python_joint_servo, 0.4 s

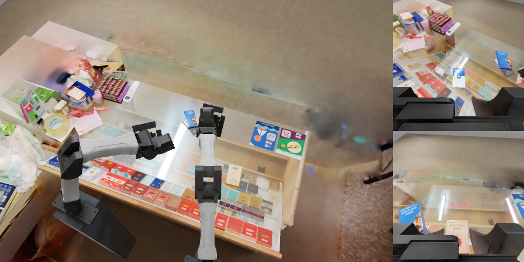R joints 24 149 127 -22 12 11, 595 -65 18, 73 10 -67, 14 -99 0, 64. L joints -42 110 89 -63 -43 -80, 334 116 104, 52 46 -72, 65 -76 -2, 73. Camera -100 -317 1223, 47 22 -86, 42 -91 0
right.servo_j([0.423, 2.599, 2.217, -0.377, 0.214, 0.195])
right.gripper.move(0.064)
left.servo_j([-0.737, 1.913, 1.546, -1.104, -0.757, -1.396])
left.gripper.move(0.073)

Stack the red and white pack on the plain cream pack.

right.servo_j([0.424, 2.604, 2.228, -0.384, 0.220, 0.201])
right.gripper.move(0.060)
left.gripper.move(0.072)
